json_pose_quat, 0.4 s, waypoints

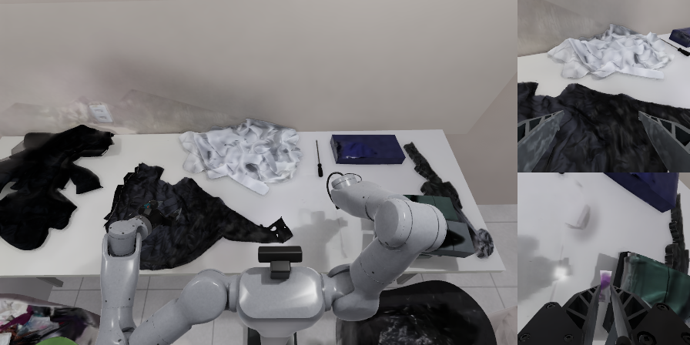R 368 -321 200, 32 -40 -86, 17 -87 47, 10. L 353 395 206, 76 -32 -57, -38 -92 1, 83. Camera -200 39 1247, 56 1 -83, -1 -100 -2
{"right": {"position": [0.368, -0.321, 0.200], "rotation": [0.225, 0.956, 0.121, 0.141], "gripper": 0.010}, "left": {"position": [0.353, 0.395, 0.206], "rotation": [0.096, 0.869, -0.171, 0.454], "gripper": 0.083}}

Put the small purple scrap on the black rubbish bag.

{"right": {"position": [0.344, -0.432, 0.226], "rotation": [0.137, 0.980, -0.014, 0.144], "gripper": 0.000}}
